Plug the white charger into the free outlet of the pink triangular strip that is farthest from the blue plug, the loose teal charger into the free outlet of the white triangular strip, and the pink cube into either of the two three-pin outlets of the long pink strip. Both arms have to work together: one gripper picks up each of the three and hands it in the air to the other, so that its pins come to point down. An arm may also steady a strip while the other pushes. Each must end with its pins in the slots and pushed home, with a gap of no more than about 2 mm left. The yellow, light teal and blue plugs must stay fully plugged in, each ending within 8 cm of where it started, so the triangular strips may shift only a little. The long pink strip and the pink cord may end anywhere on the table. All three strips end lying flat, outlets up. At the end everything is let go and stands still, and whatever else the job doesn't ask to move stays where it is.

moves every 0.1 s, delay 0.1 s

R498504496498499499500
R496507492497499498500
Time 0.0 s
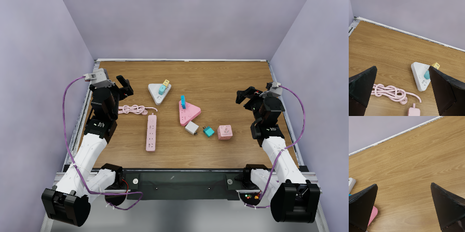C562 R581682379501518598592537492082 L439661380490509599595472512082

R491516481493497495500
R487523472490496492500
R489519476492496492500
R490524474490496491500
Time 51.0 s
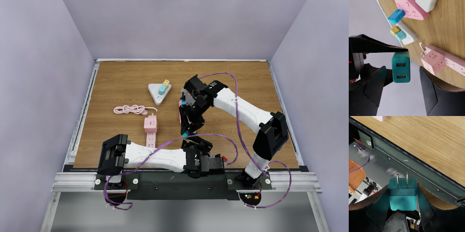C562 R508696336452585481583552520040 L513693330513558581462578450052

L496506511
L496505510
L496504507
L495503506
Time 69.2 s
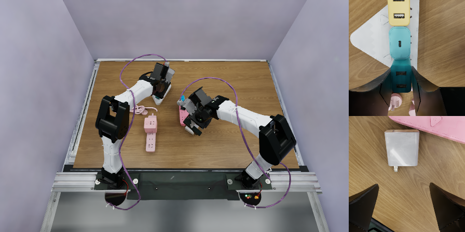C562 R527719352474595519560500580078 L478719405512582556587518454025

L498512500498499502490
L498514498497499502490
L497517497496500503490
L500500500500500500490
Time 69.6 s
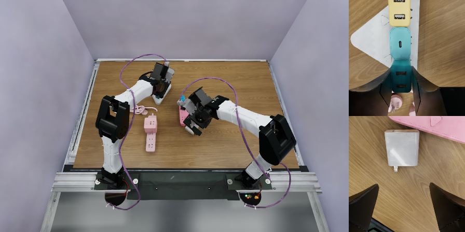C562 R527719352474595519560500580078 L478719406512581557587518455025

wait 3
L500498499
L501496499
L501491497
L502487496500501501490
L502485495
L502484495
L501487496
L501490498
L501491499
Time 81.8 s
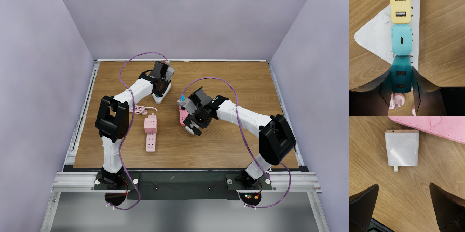C562 R527719352474595519560500580078 L477717406512582557586520454025

L501503499
L501503499
L501503499
L501503499
L501503499
L501503499
L501503499
L501503499
L500503499
L500503499
L500503499
L500503499
L500503500
L500502501501499499490
L501500502
L501499503
L502496504
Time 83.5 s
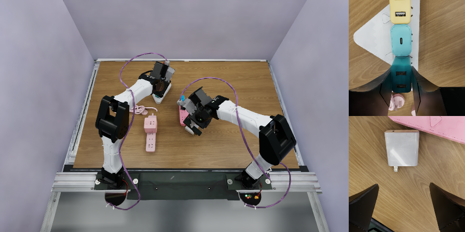C562 R527719352474595519560500580078 L478717406512581557586520454025

L502498504
L502499504
L502501503
L502503503
L502504503500500500490
L501507502
L500509501498500501490
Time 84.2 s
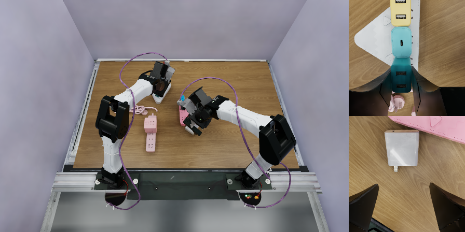C562 R527719352474595519560500580078 L478717407512581558587520454025

L500509500
L501508500498500501490
L501508500
L501509500
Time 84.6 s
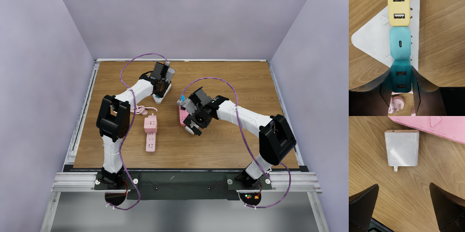C562 R527719352474595519560500580078 L478719407512581557586520454025

L500510499497500501490
L500510499
L500509499
L501508499497500500490
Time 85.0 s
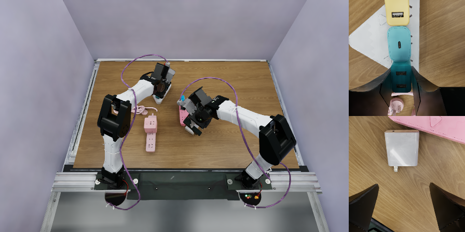C562 R527719352474595519560500580078 L478721407511582556586520454025

L501509498497500501490
L500511498497500501490
L500512498496500501490
L499514498496500501490
L500500500500500500490
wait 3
L499504500
L499506500500499499490
L499507500
L497509498
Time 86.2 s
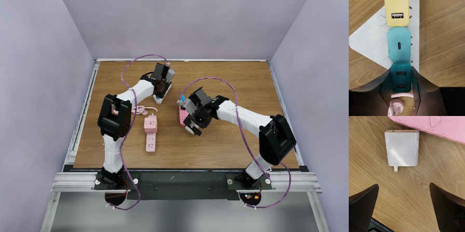C562 R527719352474595519560500580078 L478721407511582557586520454025

L496511495497499501490
L495513493496499501490
L494515490494499502490
L493517488494499502490
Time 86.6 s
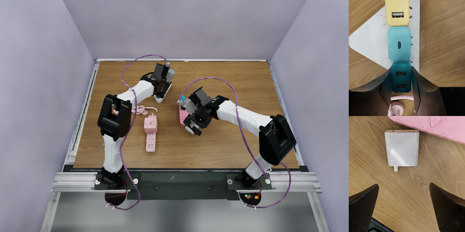C562 R527719352474595519560500580078 L478722408512581558587520454025

L493518487493499502490
L492521486492499503490
L492522484491499503490
L492520485491499503490
L491523483490499503490
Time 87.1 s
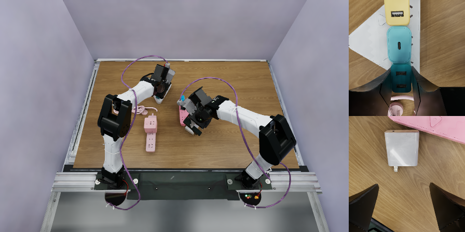C562 R527719352474595519560500580078 L478723408511581558587520454025

L490525482489499503490
L490526481489499504490
L489529479488499504490
L488531477487499504490
L488533477486499505490
L487535475486499505490
L486537474485499505490
L486539473484499505490
L485541471483499506490
L484543469482499506490
L484545468482499506490
L483547467481499507490
L482549465480499507490
L500500500500500500490
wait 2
L499502499
R499503501 L499502499499500500531
R498507501 L499502499499500500531
R495516503 L500497498499500500530
R493524504 L500493497
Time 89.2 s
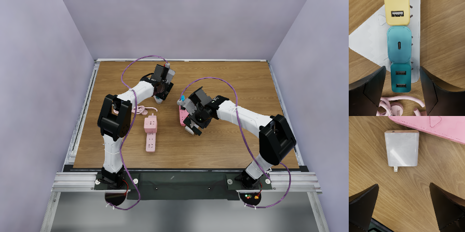C562 R527719353474595519560500580078 L478723408512581558587520454054

R492534504 L501483495
R493543502497501498500 L502474492
R495542501497501498500 L502460489
R496534500497501499500 L502450489
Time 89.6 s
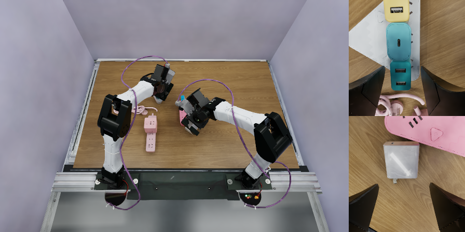C562 R525725355473594520559500581078 L477722407511582556586520454056

R496525500 L503446489
R497520499 L502446488503499499500
R499519498 L501452488
R501519496497501498500 L499460487
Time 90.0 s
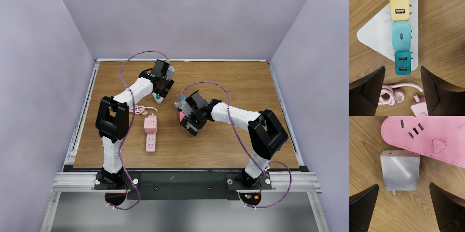C562 R523728356472594521559499581078 L478713405512582556586520454056

R502518494497501497500 L498466488
R503518494497501497500 L498468490
R504518493496501497500 L498469492
R504518493496502497500 L499468493503499499500
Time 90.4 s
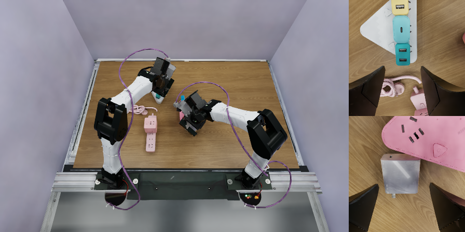C562 R522729357471593522559499581078 L478709403511583555586520453056

R505518493496502497500 L499467493503499499500
R505517493496502497500 L499466493503499499500
R505517493496502498500 L499467494503499499500
R505517493496502498500 L499470495503499499500
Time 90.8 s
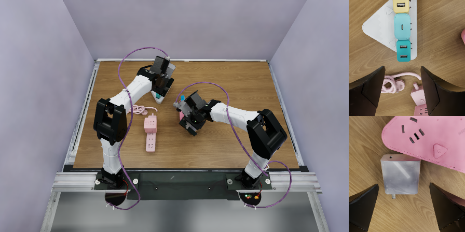C562 R522729357471593522559499581078 L478707402511583555586520453056

R505517493496502498500 L499473495503499499500
R505516493496502497500 L499475495503499499500
R504515494496502497500 L500476496503499499500
R504515494496502497500 L500476496504499499500
